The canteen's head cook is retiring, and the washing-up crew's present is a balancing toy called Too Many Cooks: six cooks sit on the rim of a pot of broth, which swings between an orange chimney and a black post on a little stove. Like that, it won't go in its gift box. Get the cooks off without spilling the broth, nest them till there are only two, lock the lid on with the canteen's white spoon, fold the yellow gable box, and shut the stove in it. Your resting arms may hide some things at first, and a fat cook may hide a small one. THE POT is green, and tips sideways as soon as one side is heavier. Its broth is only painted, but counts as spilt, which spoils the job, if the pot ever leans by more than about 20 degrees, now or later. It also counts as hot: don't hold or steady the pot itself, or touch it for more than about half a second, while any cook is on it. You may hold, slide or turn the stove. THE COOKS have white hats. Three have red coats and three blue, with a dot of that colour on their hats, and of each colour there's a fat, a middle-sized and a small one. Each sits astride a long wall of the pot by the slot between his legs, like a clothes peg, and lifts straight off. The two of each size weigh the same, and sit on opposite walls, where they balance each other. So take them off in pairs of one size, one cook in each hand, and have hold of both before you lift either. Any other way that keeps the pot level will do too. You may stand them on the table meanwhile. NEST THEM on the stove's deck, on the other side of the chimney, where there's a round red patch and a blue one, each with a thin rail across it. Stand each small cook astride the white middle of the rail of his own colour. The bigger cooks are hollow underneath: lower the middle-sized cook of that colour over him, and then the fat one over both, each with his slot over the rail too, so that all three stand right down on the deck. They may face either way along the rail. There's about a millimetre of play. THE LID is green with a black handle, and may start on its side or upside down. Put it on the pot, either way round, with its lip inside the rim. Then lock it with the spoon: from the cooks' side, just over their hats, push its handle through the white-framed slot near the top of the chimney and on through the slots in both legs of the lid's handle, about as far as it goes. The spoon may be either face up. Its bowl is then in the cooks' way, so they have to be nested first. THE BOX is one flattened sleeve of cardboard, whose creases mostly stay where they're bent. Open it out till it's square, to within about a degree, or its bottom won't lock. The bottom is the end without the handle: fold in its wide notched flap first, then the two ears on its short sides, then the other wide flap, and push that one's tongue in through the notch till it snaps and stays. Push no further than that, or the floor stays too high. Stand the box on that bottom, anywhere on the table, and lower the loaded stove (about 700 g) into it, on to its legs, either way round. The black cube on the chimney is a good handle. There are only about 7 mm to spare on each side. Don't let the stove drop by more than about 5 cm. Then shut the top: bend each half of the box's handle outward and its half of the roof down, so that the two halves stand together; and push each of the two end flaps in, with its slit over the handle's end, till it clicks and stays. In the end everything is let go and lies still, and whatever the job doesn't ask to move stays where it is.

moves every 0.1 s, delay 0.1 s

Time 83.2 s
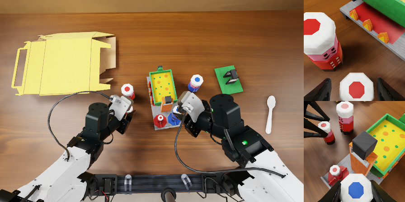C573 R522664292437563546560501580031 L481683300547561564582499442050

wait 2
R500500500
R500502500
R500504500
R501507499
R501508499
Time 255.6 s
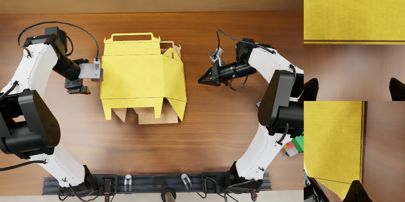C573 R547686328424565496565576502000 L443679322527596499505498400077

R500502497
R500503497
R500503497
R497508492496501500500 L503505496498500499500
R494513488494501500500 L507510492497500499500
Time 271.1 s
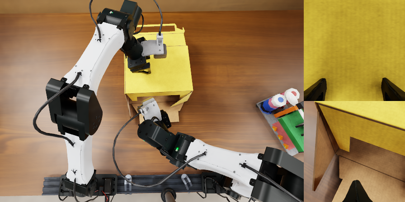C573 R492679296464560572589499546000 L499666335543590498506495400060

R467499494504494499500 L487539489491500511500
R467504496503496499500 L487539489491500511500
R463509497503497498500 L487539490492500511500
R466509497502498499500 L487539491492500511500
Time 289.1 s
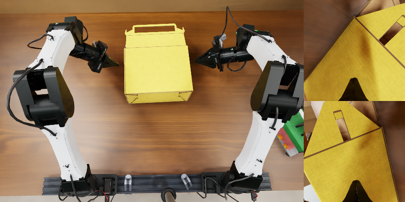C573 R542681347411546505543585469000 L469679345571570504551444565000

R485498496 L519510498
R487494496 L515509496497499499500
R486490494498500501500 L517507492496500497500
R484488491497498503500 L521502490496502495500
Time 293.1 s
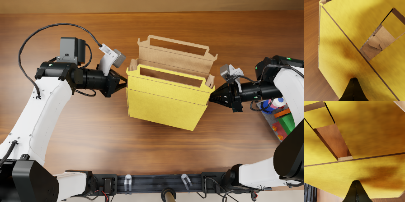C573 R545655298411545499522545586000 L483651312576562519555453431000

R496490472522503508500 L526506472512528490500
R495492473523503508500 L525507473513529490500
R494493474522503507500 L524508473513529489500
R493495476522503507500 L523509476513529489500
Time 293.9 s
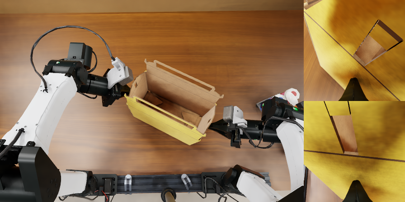C573 R544659276412543519525509596000 L487655305581559501516479404000

R495489494505512509500 L530494499503520488500
R496490496502513510500 L529499497499518490500
R496491497501513511500 L529503497497517491500
R496493498500512511500 L528506496497516492500
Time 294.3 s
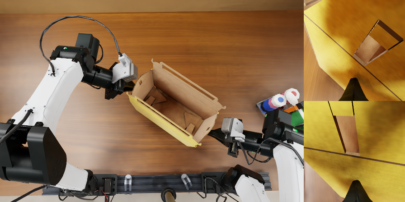C573 R543660273415544528533503594000 L490654308581559493503484401000

R496493498500512511500 L527509495496515493500
R496493499500510511500 L526509493495513493500
R496493499500509511500 L525510493495512493500
R496492501500507511500 L523509491494510493500
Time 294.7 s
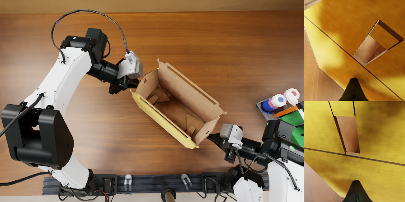C573 R543662271418544538542501591000 L494656311580559485493485401000

R496491502500506511500 L521508490494509494500
R496491502501505511500 L520508489494508494500
R496491502501505511500 L520508489494507494500
R496491502501504510500 L520508488493507494500
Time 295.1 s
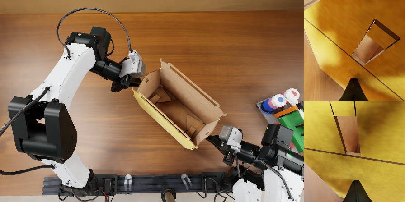C573 R543663270420543542547502588000 L495657312579559482488486402000

R496491502501503510500 L520509488492507494500
R496489503502502510500 L518510487491505494500
R496487504503501509500 L517511486490504493500
R496486505504501508500 L515512485489503493500
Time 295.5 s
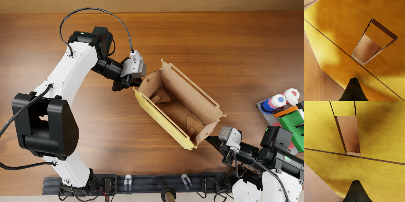C573 R543664270421543542548502588000 L496658312579559481486486402000

R496486505504500508500 L514515485488502493500
R496487504503500508500 L514515484487502493500
R496487503502500508500 L515514484488502493500
R496487502502500508500 L515511485489502493500
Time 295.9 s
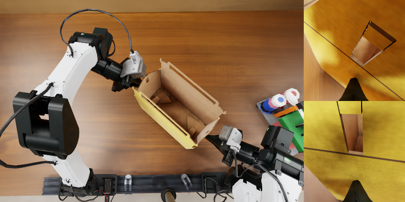C573 R544663271421543544549501587000 L495659312579559480487484402000

R496487502503500508500 L516509485489502493500
R496487502503499508500 L516509485489503493500
R496487502503500508500 L516509485489503493500
R496487503503500508500 L516508485489503493500
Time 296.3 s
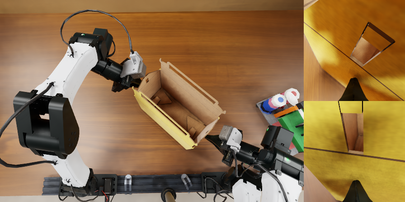C573 R543663271421543544549501587000 L495660312579559480487484402000

R496488503503500508500 L516507485490502493500
R496488503503500508500 L516506485490502492500
R496488503503500508500 L516506484490503493500
R498484504504499507500 L511506487490501493500
R500480505505499506500 L507505490490500493500
R502480504505499504500 L502504494492500495500
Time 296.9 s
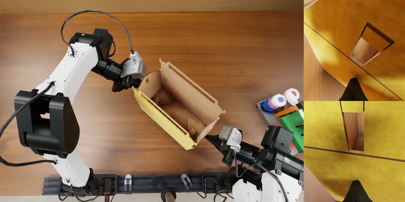C573 R543663270421543543549502587000 L495660312579558480487484402000

R506481505506500501500 L498503499494499496500
R509484504506500499500 L494503506498499498500
R511489504506500497500 L491502510501499499500
R522489513506502495500 L482502511501498499500
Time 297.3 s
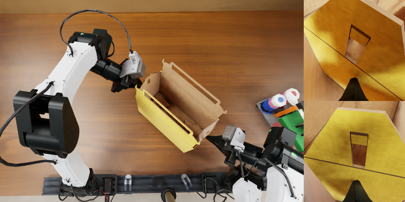C573 R544660270420542543549504587000 L494659312579558479487483402000

R532488520505505494500 L476504509500498499500
R528490518504504495500 L480507506
R528491518503505495500 L486503505500495497500
R531490520501507495500 L491499503499491495500
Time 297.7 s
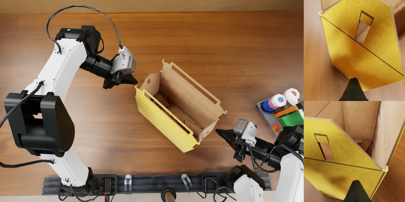C573 R552657275424543548554501584000 L488656315580558484490486402000

R532489522499508496500 L492496500497490494500
R522479518498506497500 L494482503500486493500
R513468514496506498500 L496473509504483492500
R502458509494506498500 L497467511505480492500
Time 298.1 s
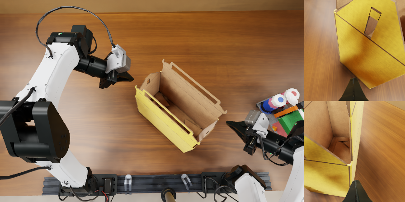C573 R561651282429546554559497580000 L485652318583556500502496400000

R492453503492507500500 L497466510502479491500
R487454499491506502500 L498481503495485492500
R487456499491506502500 L499496496490491493500
R488458500492505502500 L500508495489496495500
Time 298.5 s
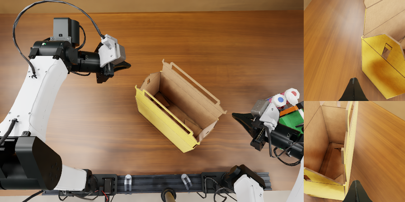C573 R557636283433550555561495579000 L484641322584551518519504402000

R492470500493504502500 L500511496492498496500
R492470501493504502500 L500509497494499497500
R491467501494503501500 L500509497495500497500
R490459502495503500500 L500507498497500497500
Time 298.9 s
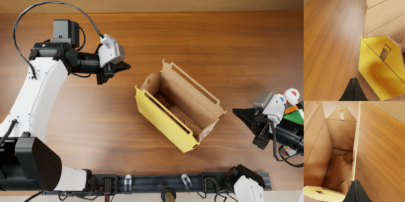C573 R553626282433552554561496579000 L484642321584551518521500402000

R494469503495504500500 L501506499497500498500
R492470503494505500500 L501505500
R490470504492505500500 L501503501
R491473505493506500500 L500503501
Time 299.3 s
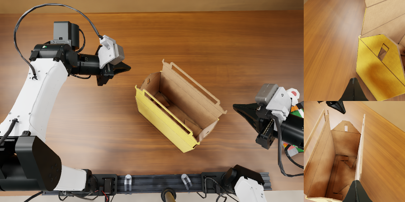C573 R548612282434553553560494580000 L484643321585549517521498402000

R489478505492507499500 L500503501
R486483505491508498500 L500502501
R483497507488509497500
R482512508486511495500
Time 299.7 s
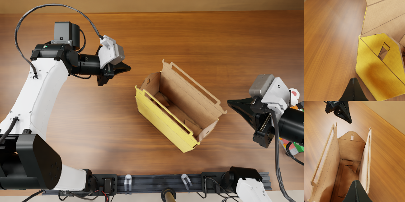C573 R542606281434555551558495581000 L484643321585549516521497402000

R482523509486513494500
R482529511487514493500
R486535513487515491500
R488537514488514489500
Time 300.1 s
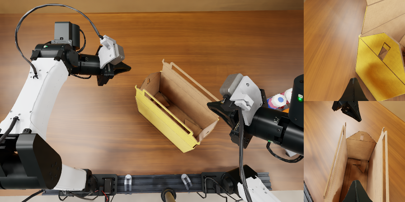C573 R532609280437562546558499581000 L484644321585549516521496402000

R490541517488513487500
R492544518488511485500
R498532515491509488500
R500530514492508489500
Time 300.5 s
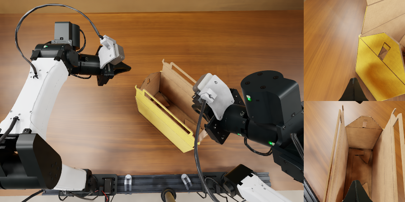C573 R526621283448575541563502578000 L484644321585549516521496402000

R502527511493506490500
R501530510492505489500
R501525508493504491500
R501523507494503491500
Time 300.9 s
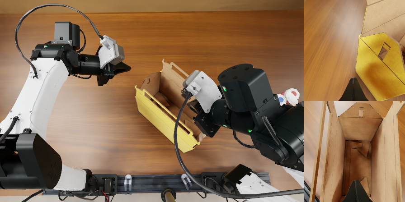C573 R525627285455581538566502575000 L484644321585549516521496402000

R501520506495503492500
R501521506495503492500
R502520506495503493500
R502519505495503493500
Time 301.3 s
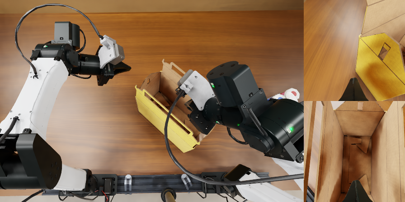C573 R525631287459584535566501575000 L484643321585549516521497402000

R501518505495502493500
R501519505495502493500
R502517504496502494500
R502514503497502495540
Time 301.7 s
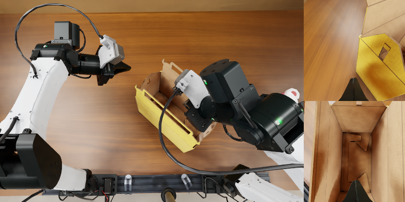C573 R524634288462587532567501574000 L484643321585549516521497402000

R502511502498502495540
R502510502498502496540
R502510503498502496540
R503510503498502496540
